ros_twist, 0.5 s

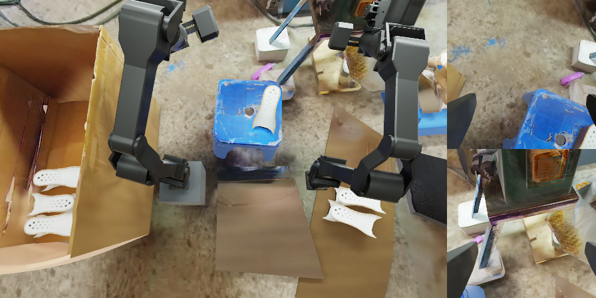R 351 -294 278, 74 -12 -67, -17 -99 0, 85. L 290 182 343, 58 4 -81, 30 -94 17, 86. Camera -129 65 844, 28 2 -96, 1 -100 -2

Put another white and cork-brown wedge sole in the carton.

right_twist: {linear: {x: 0.000, y: 0.000, z: 0.001}, angular: {x: 0.00, y: 0.00, z: 0.00}}
right_gripper: {position: 0.085}
left_twist: {linear: {x: -0.014, y: -0.236, z: -0.176}, angular: {x: 0.15, y: 0.40, z: -0.58}}
left_gripper: {position: 0.086}
